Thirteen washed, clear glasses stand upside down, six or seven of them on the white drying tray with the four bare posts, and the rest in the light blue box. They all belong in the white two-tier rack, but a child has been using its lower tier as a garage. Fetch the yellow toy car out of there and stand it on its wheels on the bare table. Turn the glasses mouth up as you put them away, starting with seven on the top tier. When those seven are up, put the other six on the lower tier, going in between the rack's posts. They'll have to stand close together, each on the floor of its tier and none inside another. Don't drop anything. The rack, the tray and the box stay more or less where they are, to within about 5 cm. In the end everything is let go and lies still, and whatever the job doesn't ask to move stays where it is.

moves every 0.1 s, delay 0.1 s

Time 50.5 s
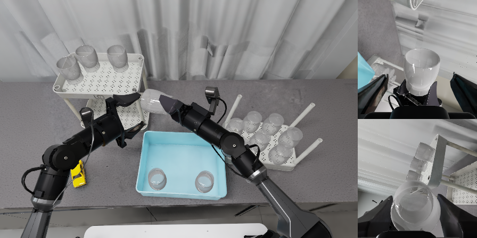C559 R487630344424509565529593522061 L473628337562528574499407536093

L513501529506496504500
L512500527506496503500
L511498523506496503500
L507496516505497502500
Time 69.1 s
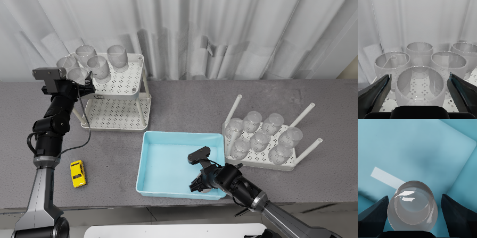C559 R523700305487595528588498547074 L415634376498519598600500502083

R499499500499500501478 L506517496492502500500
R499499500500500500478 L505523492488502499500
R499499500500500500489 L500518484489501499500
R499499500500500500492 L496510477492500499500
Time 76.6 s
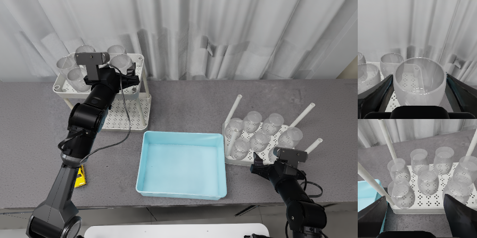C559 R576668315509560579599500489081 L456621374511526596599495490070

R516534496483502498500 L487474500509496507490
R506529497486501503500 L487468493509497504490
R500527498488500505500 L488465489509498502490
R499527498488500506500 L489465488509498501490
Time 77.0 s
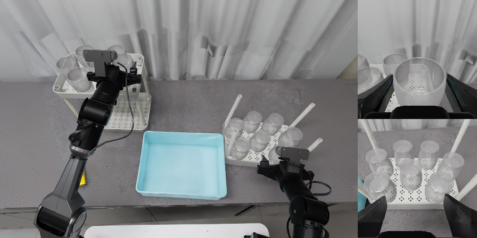C559 R580670314513562577599495487081 L455622376510526596600499490070

R497527498488500506500 L488468488509498501490
R497527498488500507500 L488469488508498501490
R497521498490500506500 L490472489507498501490
R497514498494500504500 L492476490506499500490
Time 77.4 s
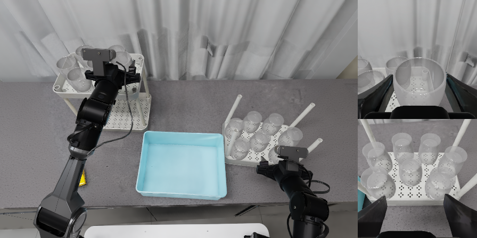C559 R580674314511568572599498488081 L454618375509522597600500491070

R498508498497500502500 L494485493504499500490
R499505499 L498495498
R499504499
R499502499 L501503503
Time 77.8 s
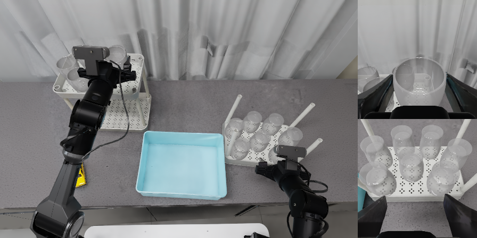C559 R580676314510570571599498488081 L453613373508519598600501492070

L501503503
L501503502
L502503502
L502503502
L501503502
L501503502
L501503502
L501503502
hold
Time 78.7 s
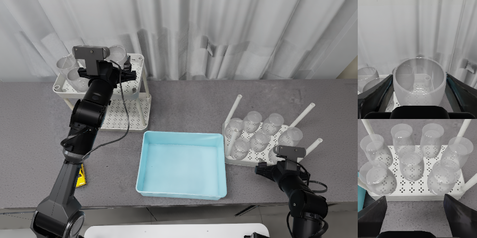C559 R579676314510571570599499488081 L453614373508519598600501492070

hold
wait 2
R509499505502503499500 L500504506
R518498510504506498500 L500508512
R534497520508511496500 L502520522498500499490
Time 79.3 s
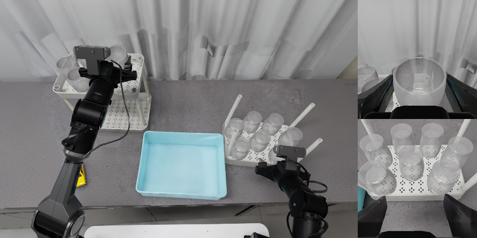C559 R582677315512570571599498484081 L453615376508518598600501492070

R546497527510515495500 L502529530496500499490
R546502529510514496500 L503535531495500498490
R542507528510512496500 L503535528496500498490
R530514525507508497500 L502530519
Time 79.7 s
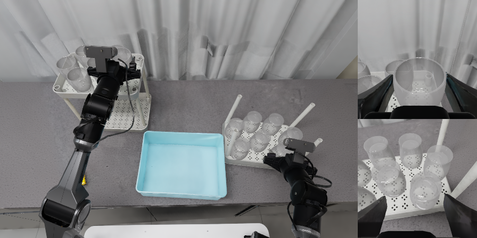C559 R595681324523565572595499470081 L454628386508524597600500492070

R519516522506504498500 L500525511
R511515517504502498500 L498518504500499499490
R506513513504500498500 L497512499
R504507509503500497500 L497506496
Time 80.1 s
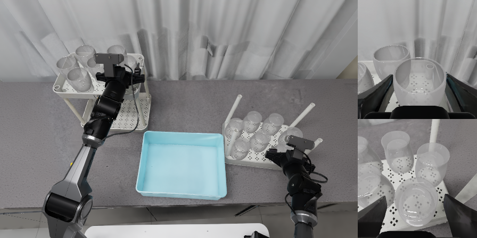C559 R597689329524565572595500468081 L454637389508526596600499492070

R503503507503499497500 L497503495501500500490
R503497505503500497500 L496504495499499501514
R503493503503500497500 L496504495498499500514
R503491502503500497500 L496504495497499500509
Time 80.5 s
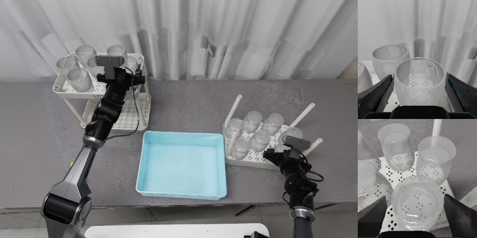C559 R597692330524565572595500469081 L455637389509522597600499491083

R503491502503500497500 L495504495497499500500
R503491502503500497500 L495505495497498500500
R503491502503500497500 L495504495497498500500
R503492501503500497471 L494510493494497501500
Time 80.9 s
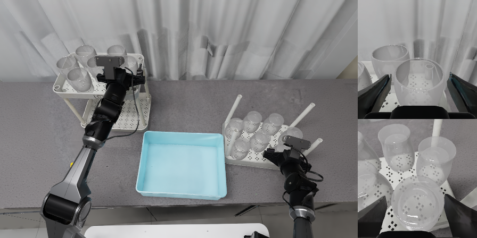C559 R597691331524564573595500468081 L455637389509522597600499491083

R502493501503500497471 L493516492491497502500
R501494500502500498484 L496514486491498502500
R501495500502500499490 L500510481493499501500
R502485501503500499490 L502503474495500501500
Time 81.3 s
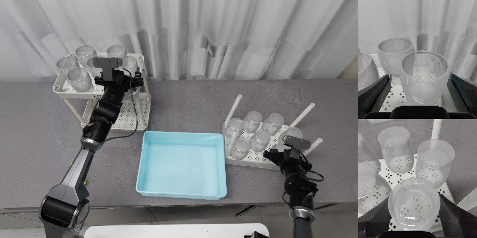C559 R598691331525563573595499469063 L453639384506529595600499494083

R503474502505501498490 L503497470496501501500
R498463499505501500490 L506493464496502497500
R493454497505501502490 L509491460496504494500
R482445489507500506490 L521492453494508485500
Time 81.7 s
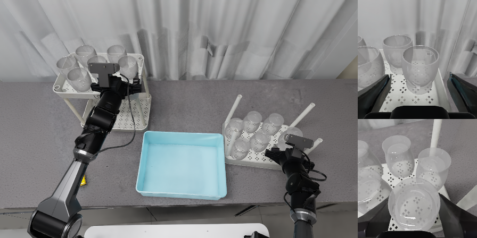C559 R597683330525561575595499469063 L454634373509530595600496492083

R473439482509500509490 L530494449492511478500
R461426481518500517490 L542497450489515469500
R454416484526501525490 L550500452487518463500
R448408494535499536490 L554507459485518459500
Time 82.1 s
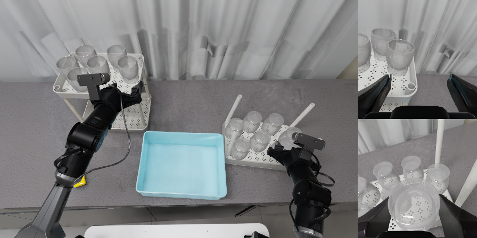C559 R585658324516549586592523470063 L466627353535529589588458479083

R445403502541497544490 L556511465484517457500
R444412512540492552490 L555513472485514456510
R446420518537489558490 L553515477485511456510
R442436524529485560490 L552518480485506455505
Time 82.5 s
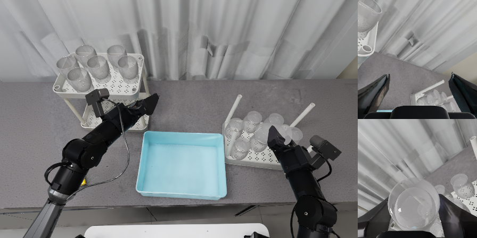C559 R565631326490512599566576498063 L482630341559518579555420477092

R438451528521483561490 L551520482485502455500
R433484533507484554490 L548524485485499459500
R429511537497487546490 L545526487486497464500
R431538534490491529490 L539526489487496472500
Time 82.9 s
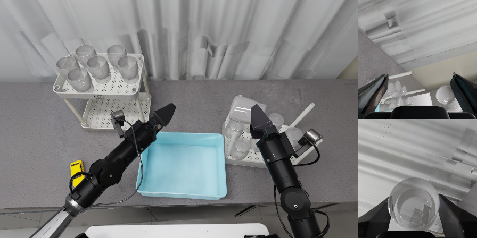C559 R541626336472492596510599512063 L497633333562498578514402486093

R433549528490493515490 L536528492488497479500
R451541518493496502490 L530529496490498488500
R465530510496497498490 L526528498492499494500
R481510503501498496490 L519524501494500499500
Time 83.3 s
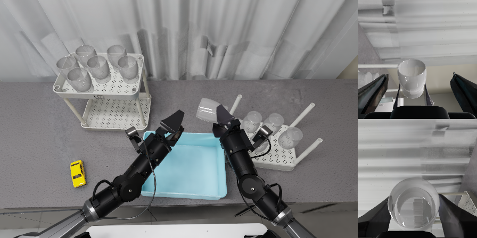C559 R526641342469500595501600500063 L503635330558492581496400493093

R491498500503498497490 L515522502495501502500
R495493499503498497490 L514522503496502504500
R495492498504498496490 L514522502497503505500
R495492498504498496490 L514521502497503505500
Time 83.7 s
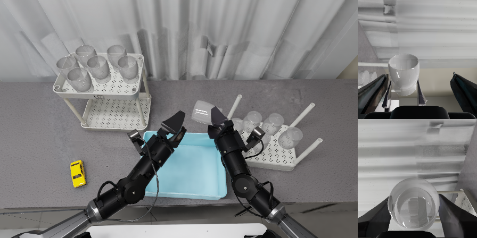C559 R525642342470501595500600499063 L504635330557492582494400495093

R495492498504498496490 L514521502497502505500
R495493499503498497490 L512518502498502505500
R496495499502498498490 L509512500498502503500
R497496499 L505506499
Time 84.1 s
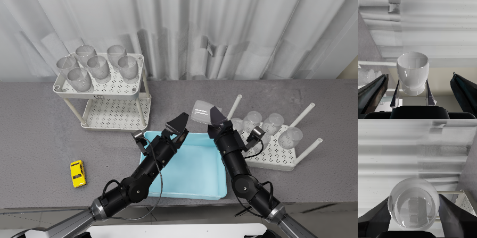C559 R524641342469499595503600502063 L506640331558496581497400497093

R498497500 L503502498
hold
hold
hold
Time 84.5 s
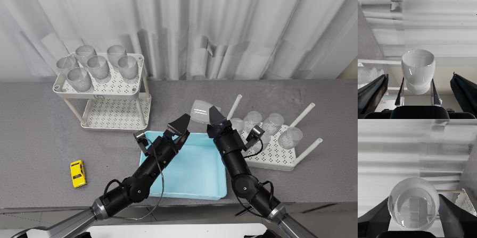C559 R523641342467499595503600502063 L507640331559496581498400497093

hold
hold
hold
hold
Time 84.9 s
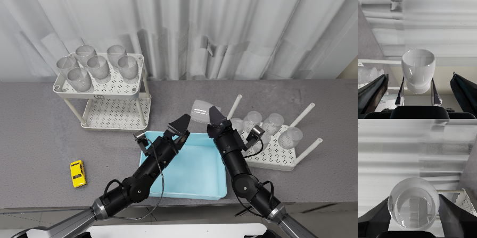C559 R524641342468499595503600502063 L507640331559496581498400497093

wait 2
L504499508
L509498516
L515494525501499499500
L516489530
L514487529502498498500
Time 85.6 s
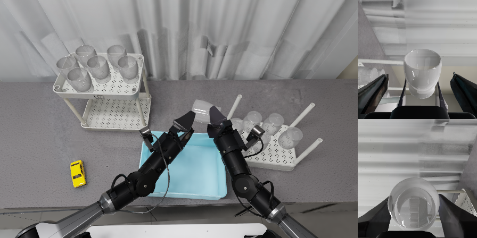C559 R524641342468499595503600502063 L512642337560498580498400498093

L511487526502498498500
L506487519502498498500
L502486514502498498500
L498486508502498498500
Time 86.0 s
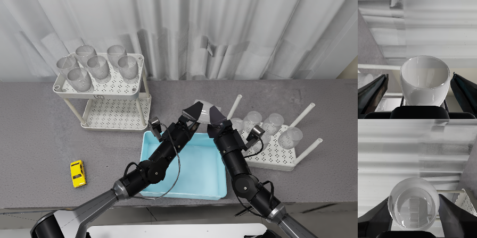C559 R524641342468499595503600502063 L517642343559498581499400498093

L495486504502498498500
L493487503502498497468
L493487502502498497469
L493487502502499497482
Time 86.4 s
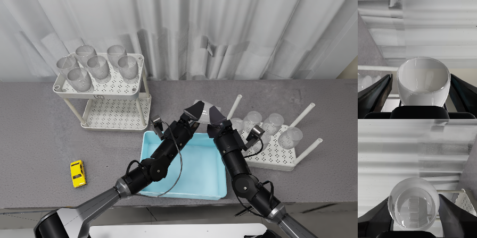C559 R523641342468500595504600501063 L518641344559497581498400498070

R501498499 L493490502502499498492
R501498499 L494491501501499498492
R501498499 L494491501501499499492
R498504499499499500520 L491485501503498497490
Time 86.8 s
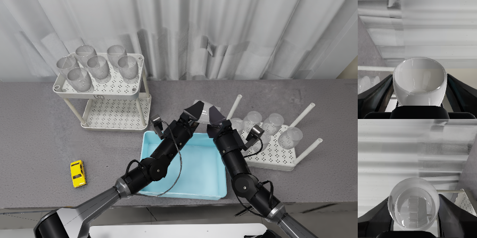C559 R523641342468500595504600502063 L518641344559497581498400497070

R495509499497498499520 L488477501505496496490
R499510496497498499512 L486478502505497496490
R502514493496498498500 L484478500505498496490
R508517486495497497500 L478478503505497496490
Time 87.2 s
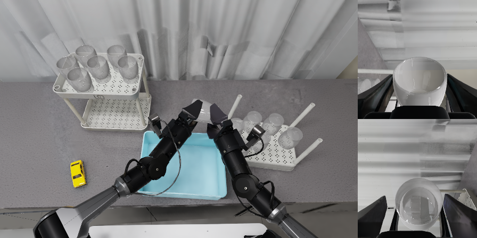C559 R525639340467497594502600503081 L515640346557496582499400496070

R512521480494496496500 L472479507505497498490
R513523469493491495500 L463479510506496504490
R512523460492486494500 L455478512507496510490
R520526457489488490500 L445469512511496520490
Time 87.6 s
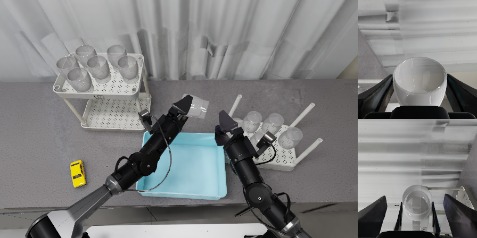C559 R532638329460500592505600502081 L503638351555499583509401493070

R528531459485491486500 L438461510514495527490
R547540479477502474500 L432450507518494534490
R561546497471511464500 L429440504521493537490
R570548515465514457500 L425437502523490542490
